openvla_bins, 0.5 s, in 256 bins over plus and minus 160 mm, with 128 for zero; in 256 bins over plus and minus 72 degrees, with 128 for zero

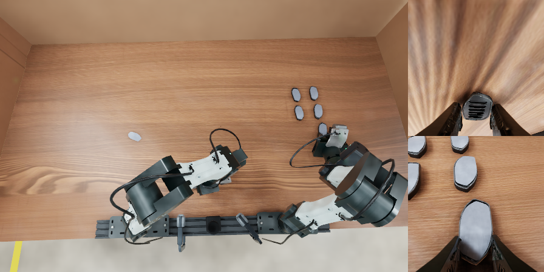R 452 -1 922, 10 -63 77, 99 9 -6, 30. L -21 173 881, -35 40 85, 25 91 -32, 22. Camera 903, -4 -32 -95

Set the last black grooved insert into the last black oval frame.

128 125 122 130 130 126 134 105 101 99 129 122 100 46
